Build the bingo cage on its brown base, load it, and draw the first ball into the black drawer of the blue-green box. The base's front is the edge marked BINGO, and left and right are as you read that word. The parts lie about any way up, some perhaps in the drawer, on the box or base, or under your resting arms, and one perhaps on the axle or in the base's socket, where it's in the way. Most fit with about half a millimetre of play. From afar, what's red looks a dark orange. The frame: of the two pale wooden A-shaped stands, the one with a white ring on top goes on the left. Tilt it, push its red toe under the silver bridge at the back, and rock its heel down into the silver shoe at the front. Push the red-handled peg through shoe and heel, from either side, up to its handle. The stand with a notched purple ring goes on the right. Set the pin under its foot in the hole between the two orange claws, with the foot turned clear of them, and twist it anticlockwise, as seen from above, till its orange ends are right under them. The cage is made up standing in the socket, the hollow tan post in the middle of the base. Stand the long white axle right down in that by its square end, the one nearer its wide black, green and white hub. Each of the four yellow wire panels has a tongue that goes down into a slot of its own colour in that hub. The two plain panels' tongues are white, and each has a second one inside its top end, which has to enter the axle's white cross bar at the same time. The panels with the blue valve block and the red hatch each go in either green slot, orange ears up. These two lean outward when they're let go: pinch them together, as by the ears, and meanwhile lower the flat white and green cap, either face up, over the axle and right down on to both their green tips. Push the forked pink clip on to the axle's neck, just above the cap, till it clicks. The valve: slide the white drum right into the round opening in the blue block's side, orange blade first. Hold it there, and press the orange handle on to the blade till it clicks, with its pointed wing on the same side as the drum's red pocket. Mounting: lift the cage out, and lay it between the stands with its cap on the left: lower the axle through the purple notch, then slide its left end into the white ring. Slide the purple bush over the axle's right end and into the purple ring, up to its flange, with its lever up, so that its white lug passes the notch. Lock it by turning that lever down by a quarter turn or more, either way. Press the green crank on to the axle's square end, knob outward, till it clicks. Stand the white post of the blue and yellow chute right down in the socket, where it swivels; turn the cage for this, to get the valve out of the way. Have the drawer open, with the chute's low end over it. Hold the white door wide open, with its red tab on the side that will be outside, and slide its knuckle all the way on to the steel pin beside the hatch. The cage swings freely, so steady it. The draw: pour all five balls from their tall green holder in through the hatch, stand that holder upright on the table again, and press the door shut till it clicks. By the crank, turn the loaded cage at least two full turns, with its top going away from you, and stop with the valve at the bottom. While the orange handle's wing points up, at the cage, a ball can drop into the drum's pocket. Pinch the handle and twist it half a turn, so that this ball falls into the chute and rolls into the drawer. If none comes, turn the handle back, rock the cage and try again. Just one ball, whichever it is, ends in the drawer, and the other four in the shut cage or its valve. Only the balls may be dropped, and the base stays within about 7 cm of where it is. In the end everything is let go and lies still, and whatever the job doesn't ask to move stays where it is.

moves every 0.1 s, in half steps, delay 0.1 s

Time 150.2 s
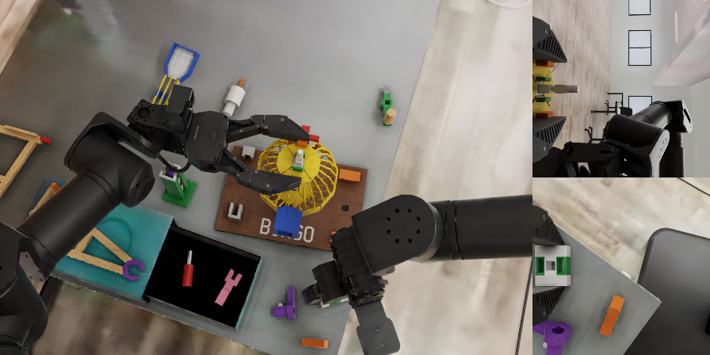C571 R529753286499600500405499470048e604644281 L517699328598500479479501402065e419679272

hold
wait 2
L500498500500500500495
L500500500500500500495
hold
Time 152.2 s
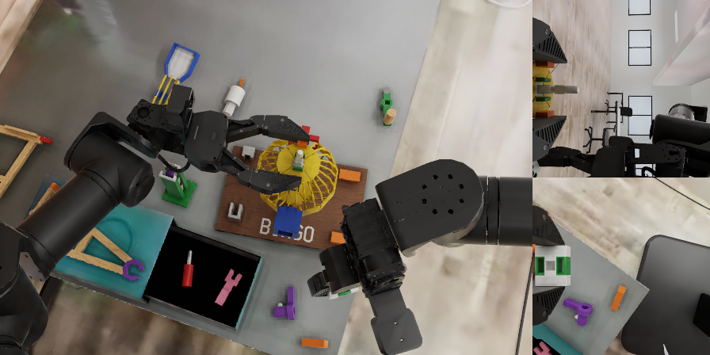C571 R530724286500600500404500470048e609629277 L517699328598500479479501402063e419679272

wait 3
R499490510501502498490e496494501
R503470536500508494490e485476502
R504442569503516490490e470452502
R501410596505524489490e459432499
R493384602507526489490e452420495
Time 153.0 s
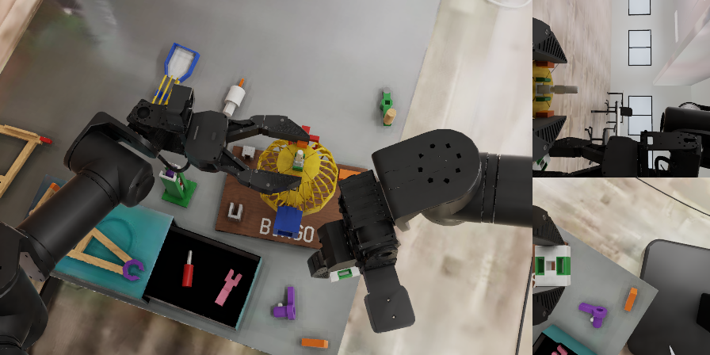C571 R530716294505600498403504478048e605623277 L517699328598500479479501402063e419679272

R485368600508526494490e449418488
R479366585509524498490e453424483
R480384567510518501490e462438481
R485424539508510502490e477460485
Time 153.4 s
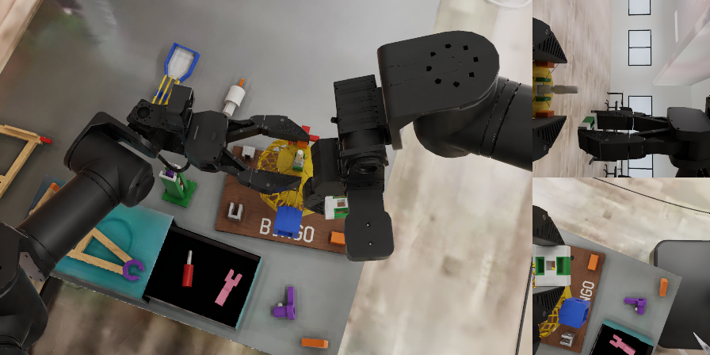C571 R527692311508600500400508495048e596609275 L517699328598500479479501402063e419679272

R495466517504504501490e491482493
R502492507
hold
hold
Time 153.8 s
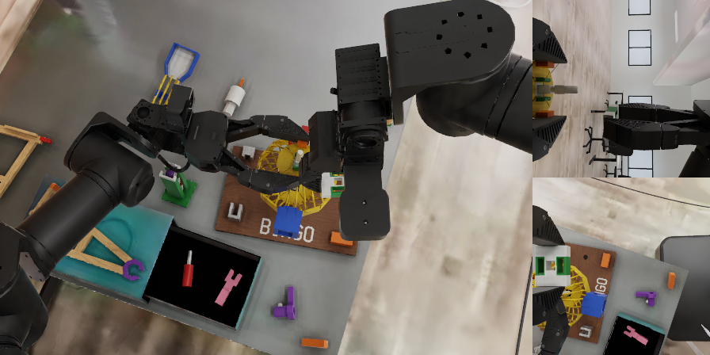C571 R526685314507600503400507498048e593605274 L517699328598500479479501402063e419679272

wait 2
R485504519501508502490e489508509
R448516560502526509490e464532532
R420530586498538514490e444556547
R433532569497530512490e450554540
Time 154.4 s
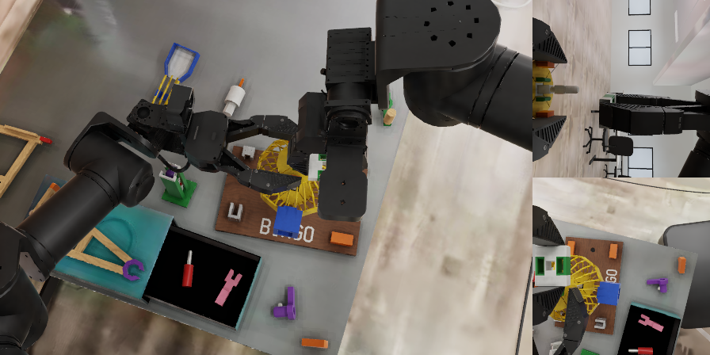C571 R519686323504600503401504511048e589608277 L517699328598500479479501402063e419679272

R467518528498514506490e478528519
R490506506
hold
hold
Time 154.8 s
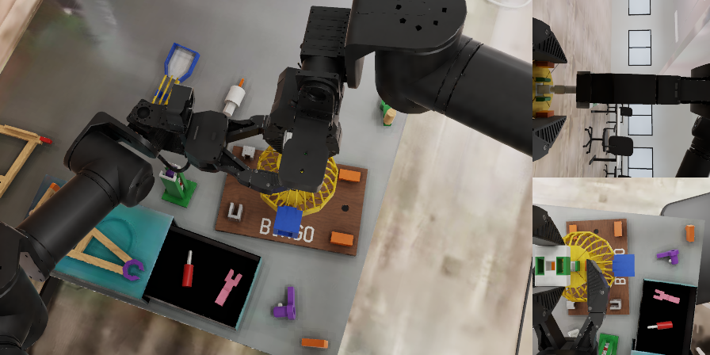C571 R513689329501600502402500521048e584614281 L517699328598500479479501402063e419679272

hold
R500504500
R500508500
R500512500
R500510500
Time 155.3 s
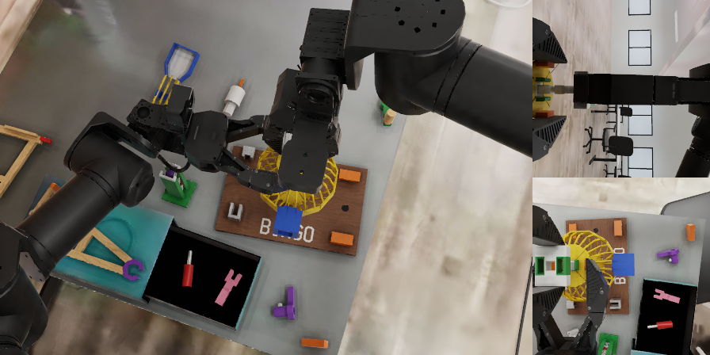C571 R513690329500600502402500521048e584614282 L517699328598500479479501402063e419679272

R502508499
R502508501
R502508501
R502508501
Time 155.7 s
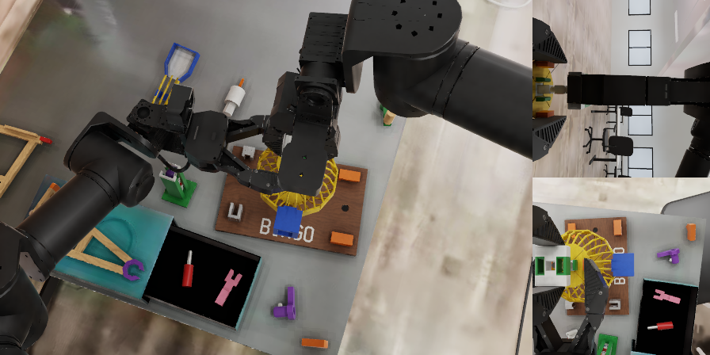C571 R513692329500600502402500520048e584615282 L517699328598500479479501402063e419679272

R500508500
R500508500
R500506500
R500506500
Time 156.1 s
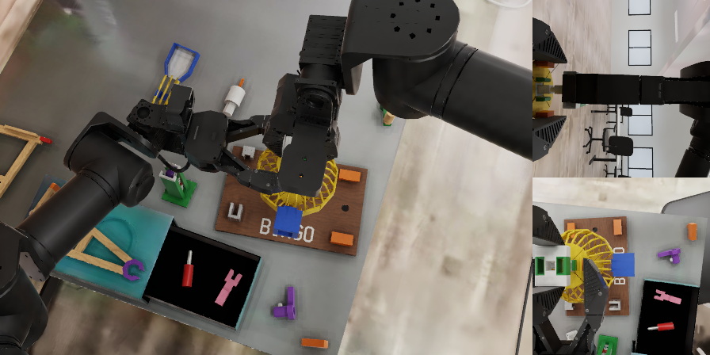C571 R513693329500600502402500521048e584615282 L517699328598500479479501402063e419679272

R500506500
R501506498
R501506498
R500506500e505514505
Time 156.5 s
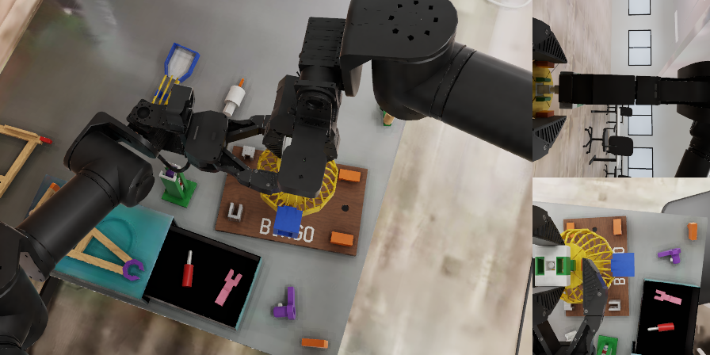C571 R513694329500600502402500521048e584615282 L517699328598500479479501402063e419679272

R500508500e505514505
R499508498
R500504500
R500504500
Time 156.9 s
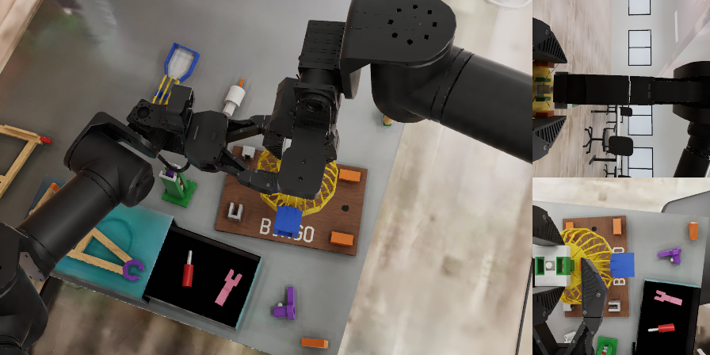C571 R513695329501600502402500521048e584617283 L517699328598500479479501402063e419679272

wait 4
R500504500
R500508500
R500510500
R500508500
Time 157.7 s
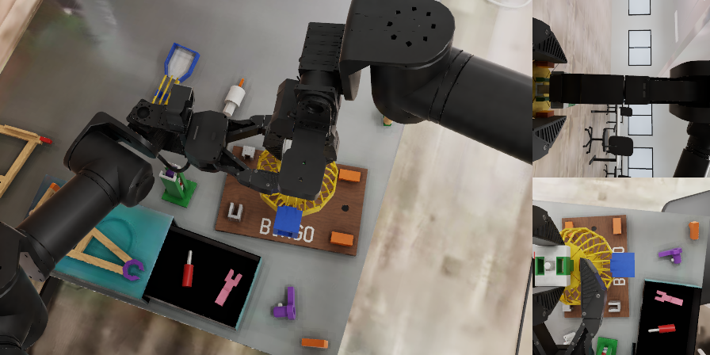C571 R513696329500600502402500521048e585618283 L517699328598500479479501402063e419679272

R500508500
R500508500
R500508500
R500506500
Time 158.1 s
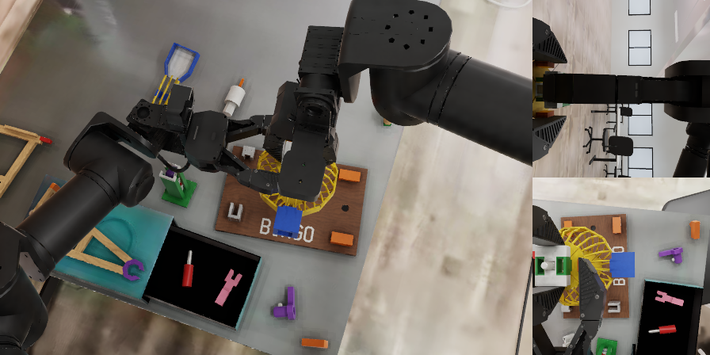C571 R513698329500600502402500521048e585618283 L517699328598500479479501402063e419679272

R500506500
R500504500
R500504500
R500504500
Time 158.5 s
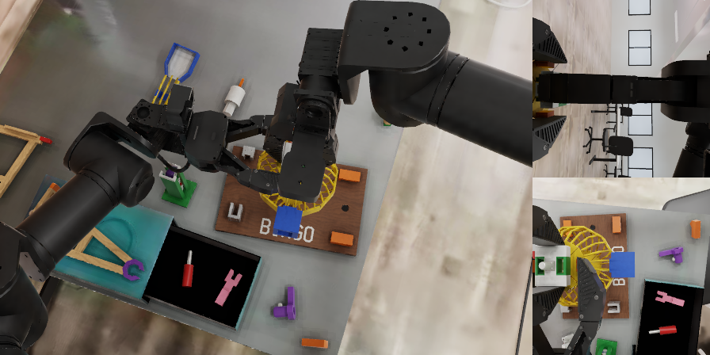C571 R513699329500600502402500521048e585619283 L517699328598500479479501402063e419679272

R500504500
R500504500e503512503
R500506500e503514503
R501506498
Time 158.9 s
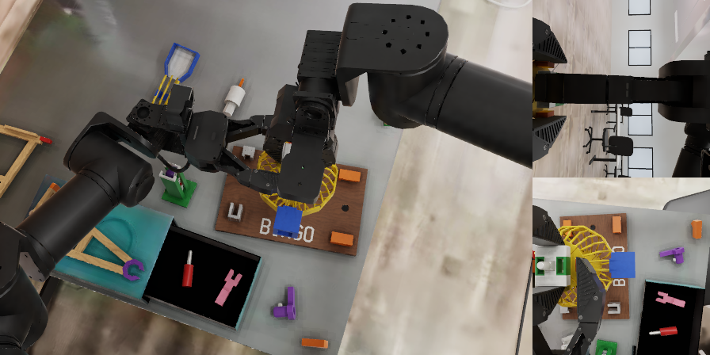C571 R513700329500600502402500521048e585620283 L517699328598500479479501402063e419679272

R501504498
R500504500
hold
hold
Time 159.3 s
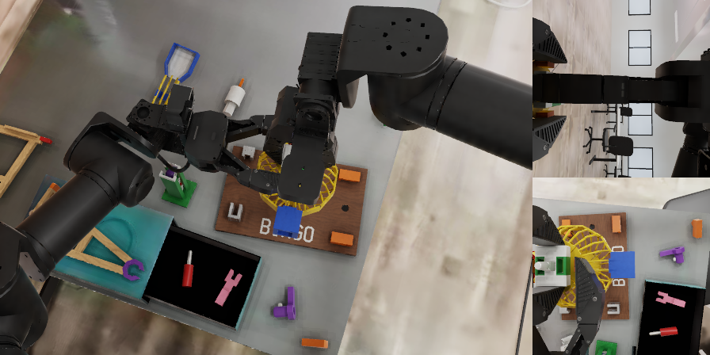C571 R513701329500600502402500521048e585621284 L517699328598500479479501402063e419679272

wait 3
R500502500
R500504500
R501506498
R501508498
R500510500
R501510498
R501512498
R502514499
R502514499
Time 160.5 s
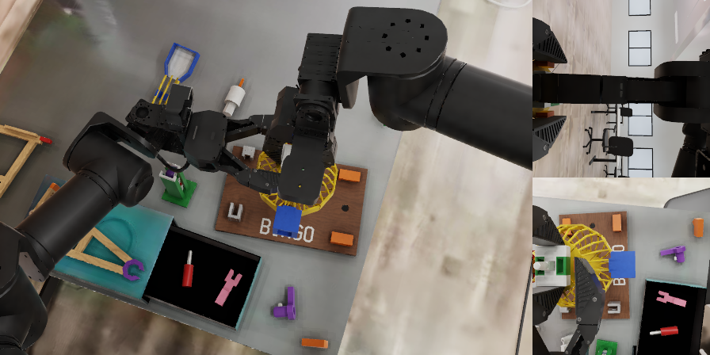C571 R513701329500600503402499521048e585621284 L517699328598501479479501402063e419679272

R502508499
R502506499
R501504498
R501504498
R502504499
R502504499
R501504498
R501504498
R502504499
R502504499
R501504498
R501504498
R502504499
R501502498
R500500500
R500502500498500499523
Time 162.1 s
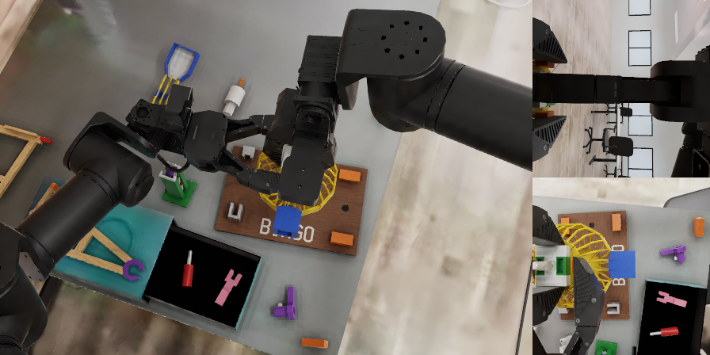C571 R513702329500600502402499521048e585621284 L517699328598501479479501402063e419679272

R501502498498500499523
R501500498500500500521
R500498500500500500509
hold
